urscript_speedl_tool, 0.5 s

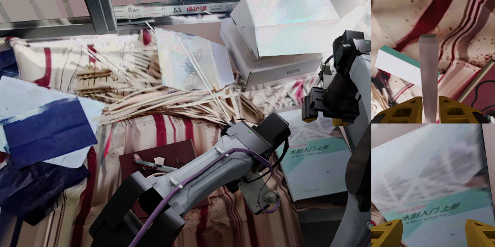R 336 763 428, 0 100 -1, 99 0 -14, 54. L 117 785 290, 4 99 16, -82 12 -56, 11. Camera 864, 0 88 48, 100 0 0

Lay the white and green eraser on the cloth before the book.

speedl(in_tool([0.000, -0.002, 0.001, 0.00, 0.00, 0.00]), a=5) # right
rq_move(104) # right
speedl(in_tool([0.059, -0.082, 0.027, 0.01, -0.02, 0.46]), a=5) # left
rq_move(255) # left
